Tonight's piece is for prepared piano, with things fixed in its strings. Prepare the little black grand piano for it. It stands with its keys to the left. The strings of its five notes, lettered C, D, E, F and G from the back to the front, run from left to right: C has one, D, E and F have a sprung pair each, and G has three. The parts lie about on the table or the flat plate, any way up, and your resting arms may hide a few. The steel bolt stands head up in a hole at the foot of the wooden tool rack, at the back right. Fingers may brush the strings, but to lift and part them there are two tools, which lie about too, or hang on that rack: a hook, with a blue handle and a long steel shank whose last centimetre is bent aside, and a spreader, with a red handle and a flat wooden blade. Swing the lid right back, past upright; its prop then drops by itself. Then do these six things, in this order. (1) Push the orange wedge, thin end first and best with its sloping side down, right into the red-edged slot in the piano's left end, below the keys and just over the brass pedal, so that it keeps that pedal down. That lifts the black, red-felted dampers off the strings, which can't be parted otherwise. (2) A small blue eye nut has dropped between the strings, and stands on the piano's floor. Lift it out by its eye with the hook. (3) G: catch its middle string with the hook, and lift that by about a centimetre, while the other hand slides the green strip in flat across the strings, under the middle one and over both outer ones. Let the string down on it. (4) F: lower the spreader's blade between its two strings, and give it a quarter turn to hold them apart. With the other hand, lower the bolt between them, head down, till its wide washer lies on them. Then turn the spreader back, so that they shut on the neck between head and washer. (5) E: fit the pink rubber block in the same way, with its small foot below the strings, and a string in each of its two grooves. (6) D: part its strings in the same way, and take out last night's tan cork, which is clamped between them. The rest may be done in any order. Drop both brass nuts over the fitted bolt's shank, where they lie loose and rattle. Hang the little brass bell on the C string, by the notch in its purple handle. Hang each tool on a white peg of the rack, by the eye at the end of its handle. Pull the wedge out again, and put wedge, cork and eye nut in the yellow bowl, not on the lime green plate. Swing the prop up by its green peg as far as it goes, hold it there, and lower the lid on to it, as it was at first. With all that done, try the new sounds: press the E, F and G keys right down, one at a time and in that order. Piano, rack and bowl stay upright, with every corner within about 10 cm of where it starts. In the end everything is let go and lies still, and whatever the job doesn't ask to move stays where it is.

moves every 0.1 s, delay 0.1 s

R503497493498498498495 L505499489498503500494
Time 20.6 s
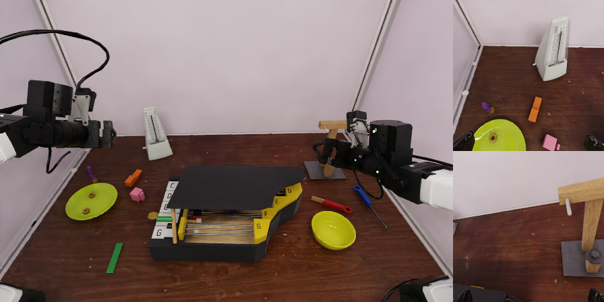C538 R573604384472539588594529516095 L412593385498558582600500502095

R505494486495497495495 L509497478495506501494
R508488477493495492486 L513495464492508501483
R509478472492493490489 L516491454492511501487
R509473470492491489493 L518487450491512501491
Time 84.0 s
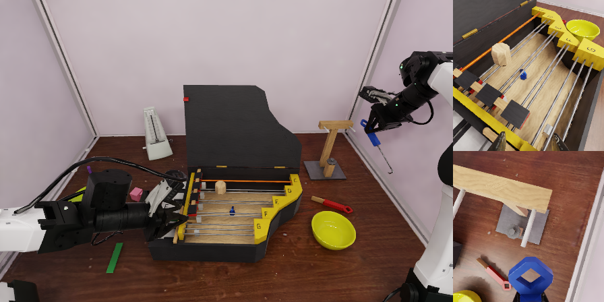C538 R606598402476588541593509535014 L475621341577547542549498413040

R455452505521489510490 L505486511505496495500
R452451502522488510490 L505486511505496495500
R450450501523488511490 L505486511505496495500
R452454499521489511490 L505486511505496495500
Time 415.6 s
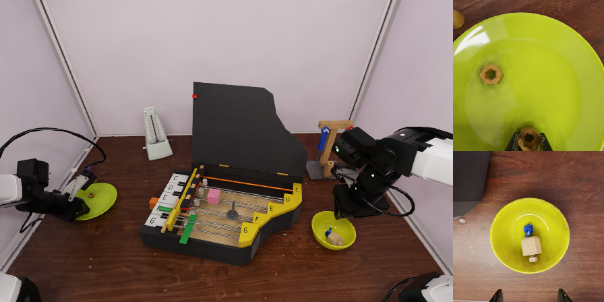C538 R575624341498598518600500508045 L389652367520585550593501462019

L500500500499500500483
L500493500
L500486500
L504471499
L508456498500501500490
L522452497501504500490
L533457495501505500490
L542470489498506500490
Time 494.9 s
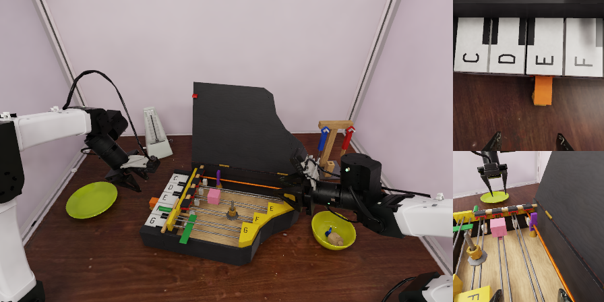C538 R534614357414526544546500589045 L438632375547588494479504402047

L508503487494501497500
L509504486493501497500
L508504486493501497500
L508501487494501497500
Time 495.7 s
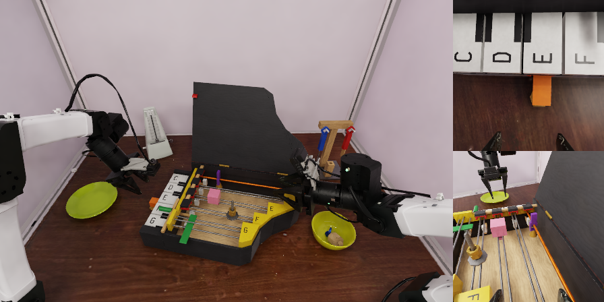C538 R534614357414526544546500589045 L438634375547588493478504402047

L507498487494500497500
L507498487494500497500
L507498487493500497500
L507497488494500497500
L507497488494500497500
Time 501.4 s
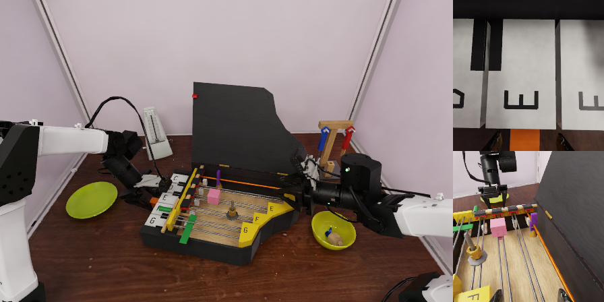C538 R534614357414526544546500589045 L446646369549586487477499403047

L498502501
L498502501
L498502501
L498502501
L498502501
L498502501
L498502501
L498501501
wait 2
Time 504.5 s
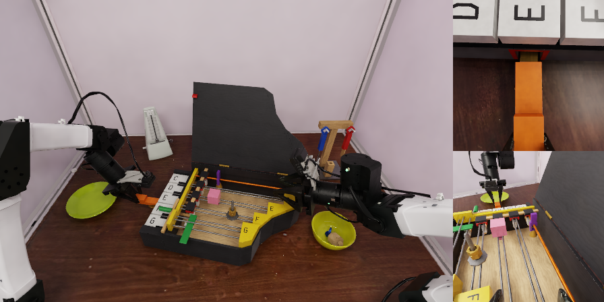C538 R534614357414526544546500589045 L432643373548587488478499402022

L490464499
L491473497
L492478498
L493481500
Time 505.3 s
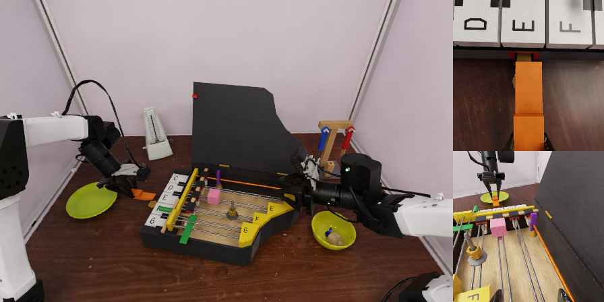C538 R534614357414526544546500589045 L430638372548586485477495403021

L494483504504500499490
L495483505504500499490
L495483505504500499490
L495483505504500499490
L495484504504500499490
L494484504504500499490
L495485503504500499490
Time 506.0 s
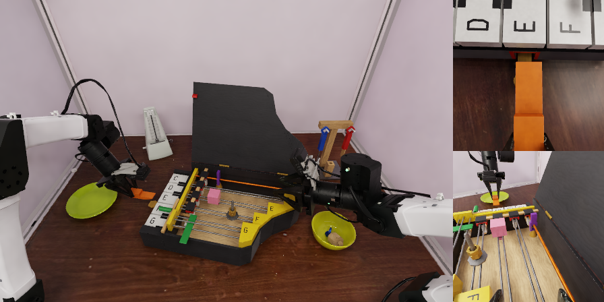C538 R534614357414526544546500589045 L430638372548587485477496403021

L496486502504500499490
L497486502504500499490
L497486502504500499490
L497486502504500499490
L497487502504500499490
L497487502504500499490
L497488502503500499490
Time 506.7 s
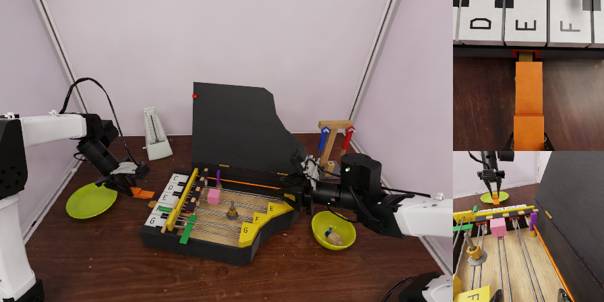C538 R534614357414526544546500589045 L430636372548587487478497403021

L498491502
L498492501
L498492502
L498493502
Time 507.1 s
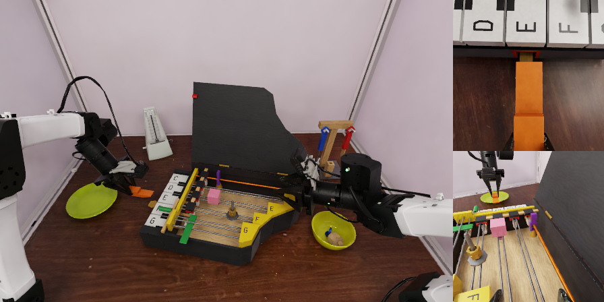C538 R534614357414526544546500589045 L429636372548587487478497403021

L498493502
L498493502
L499493502
L499493502
L499493502
L499493502
L499493502
L499494502
L500495501
L500496501
L500496501
L500496501
L500495501
L500496501
L500496501
L500496500
L501497500
R497497498498501502500 L510492498502498498490
R494495497495503504500 L519489495502496495490
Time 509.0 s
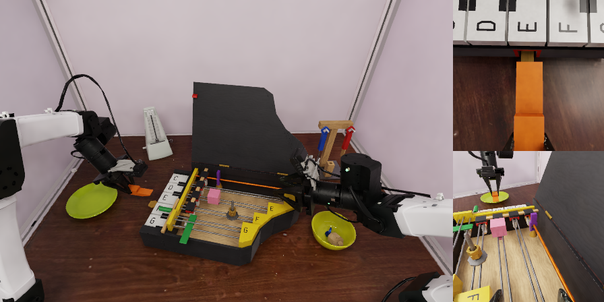C538 R534614357414526544546500589045 L429635373548587488478499403021

R490492496492505507500 L531483491502493492490
R487488495489506509500 L542481487502490489490
R487486496488507510500 L548483487501489487490
R488482497488509511500 L550483489501487485490
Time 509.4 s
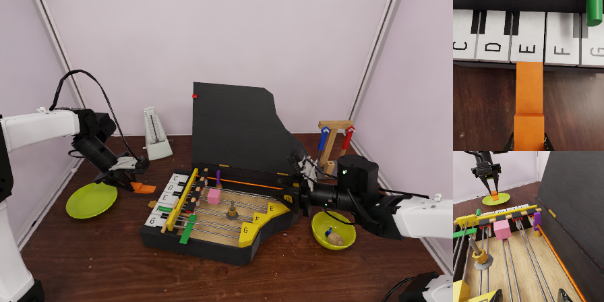C538 R531614355415526545549512586045 L438628369554584495485504401021

R489479499488510512500 L550482491501486484490
R488477499488509513500 L548483493500486484490
R489477500488510513500 L550481493501486484490
R489478500487510513500 L551479494501486483490
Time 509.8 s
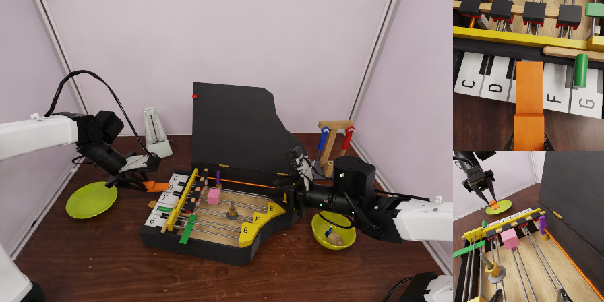C538 R527611353416525548553527580045 L449622365562579503496507400021

R489478499488509513500 L549480494501486484490
R488477499487510513506 L550478495501486483490
R489478500487510513506 L551477496502486483490
R489478499487510512500 L548479496502486484490
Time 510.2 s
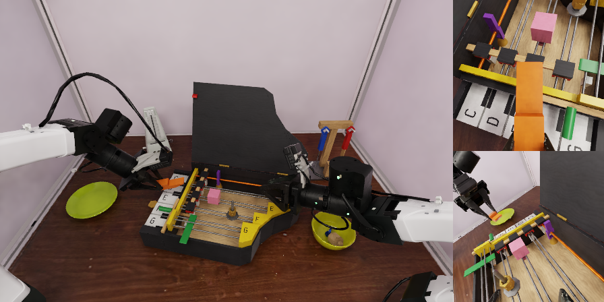C538 R523607352417522550555541573050 L462616360570571511508508401021

R490479500487510512500 L548478497502486484490
R490480499486510512500 L547478499503484484490
R490481499487510512500 L545478501503484485490
R490481498486510512500 L546478501504483485490
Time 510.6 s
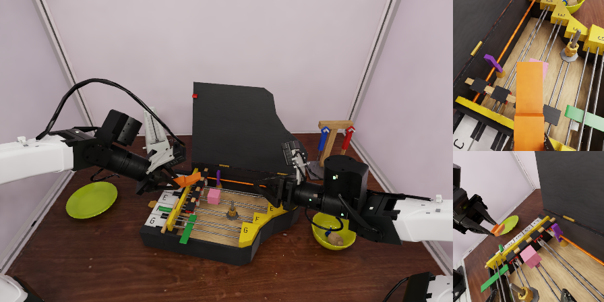C538 R520604351418521553555553564050 L473612357575563518517508402021

R489481498486510512500 L546475501504482484490
R490482499486510512500 L543476502505482485490
R489482499485511513500 L538478503504482485490
R487483499482512514500 L534479505504483485490
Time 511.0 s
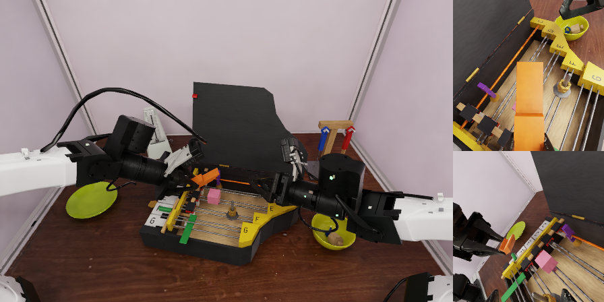C538 R516599349420519556552568552050 L486606353578556529530508405021

R484484499480512514500 L523482508504487488490
R482484499479513515500 L514485510504491491490
R484491506483511511500 L508489510503494493490
R486497511488509507500 L507491509503496494490
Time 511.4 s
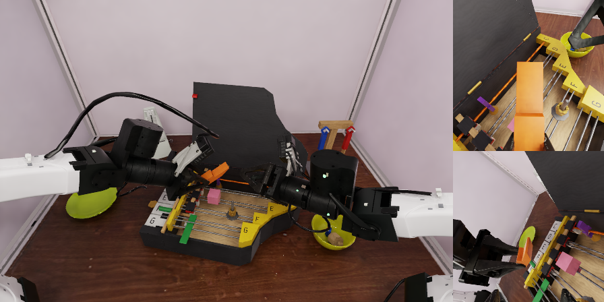C538 R511594347421519559547580537050 L489605354578553534536507407021

R489502514493507504500 L508491508504497494490
R491502513495506502500 L508491507504497494490
R492498511497505503500 L508491507504497494490
R494492509499504503500 L508491507504497494490
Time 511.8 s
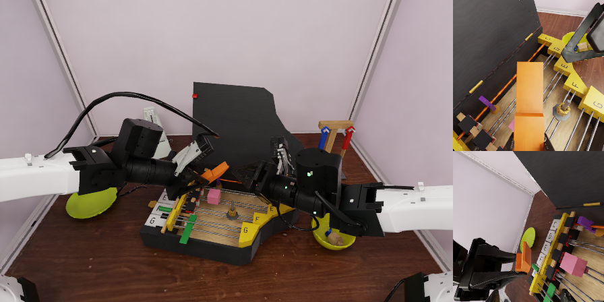C538 R507597351424523561548583529050 L489605354578553535537507407021

R494492508500503503500 L508491507504497494490
R494493508501502503500 L508491507504497494490
R492494509501502503500 L508491507504498494490
R493493509501502503500 L508491506503498494490
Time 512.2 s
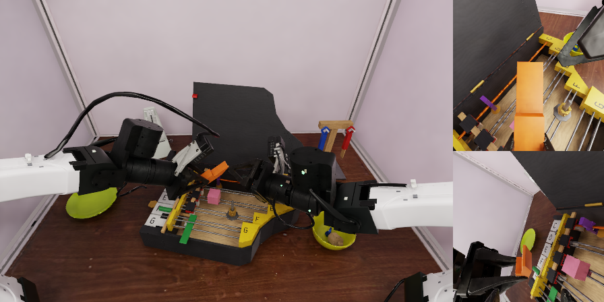C538 R506597351424523561548583528050 L489605354577553535537507407021

R494491507501502503500 L508491506503498494490
R496488505501502504500 L509491506503498494490
R497488504501501504500 L509491506504498494490
R498489504501501503500 L509491506504498494490
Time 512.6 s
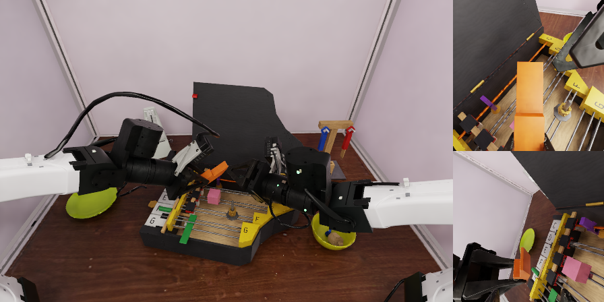C538 R505598352424523561548583528050 L489605354577553535537507408021

R498490504501502503500 L508491506504498494490
R497490503501501503500 L508491506504498494490
R498490503501501503500 L508491506504498494490
R498491504501501503500 L509491506504498494490
R498491504501501503500 L508491506504498494490
R498491503501501503500 L508492506503498494490
R498491503501501503500 L507493505503498495490
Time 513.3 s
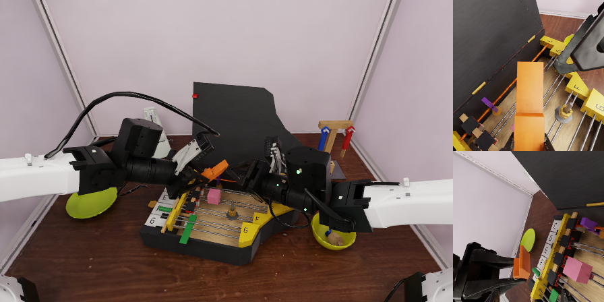C538 R505597352424523561548583528050 L489604355578551536538507408021

R498491503501501503500 L507494504503499495490
R498491503501501503500 L507494504503499496490
R498491503501501503500 L507495504503499496490
R498491503501501503500 L507495504503499496490
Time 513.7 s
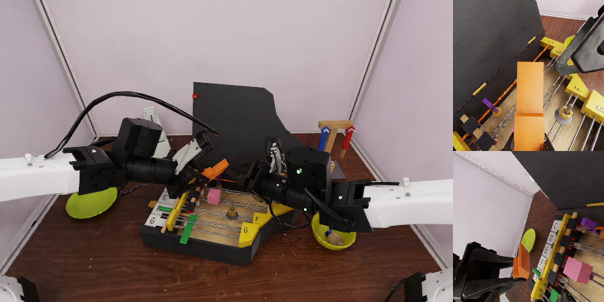C538 R505596352424522561547584528050 L489604355578551536538507408021

R498493503 L507495504503499496490
R499497502 L507495504503499496490
L507495504503499496490
R501501501 L507495504503499496490
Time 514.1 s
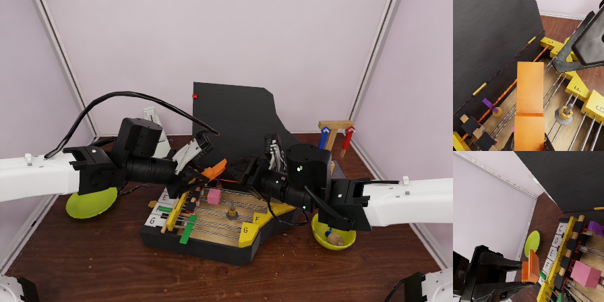C538 R504595353424520561545585528050 L489603355578551537538508408021

R501501501 L507496503502499496490
R501501501 L505498502501499497490
R501501501 L504501501
R501501501 L502504500
